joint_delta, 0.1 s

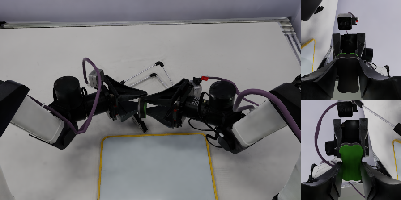R joints 28 102 26 67 -34 99, 282 -11 132, 46 88 -13, -27 0 -96, 29. L joints -25 108 32 67 39 -98, 305 12 126, 42 -90 -12, 27 0 96, 35. Camera -115 -2 715, 58 -1 -82, -3 -100 -1

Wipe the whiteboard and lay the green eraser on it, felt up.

R500500500500500500526 L500500500500500500465
